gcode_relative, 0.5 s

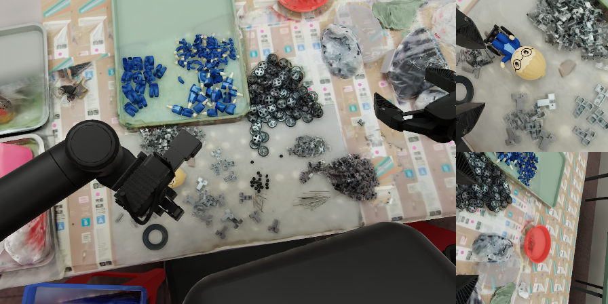R 370 -337 239, 79 20 -58, 26 -97 2, 108. L 250 170 67, -3 7 -100, -74 -67 -3, 73. Camera 157 35 853, 22 -4 -97, -20 -98 0

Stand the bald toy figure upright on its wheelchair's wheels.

T2 G91 G1 X30.1 Y-14.4 Z-2.4 A1.0 B1.9 C-19.8 S73.8
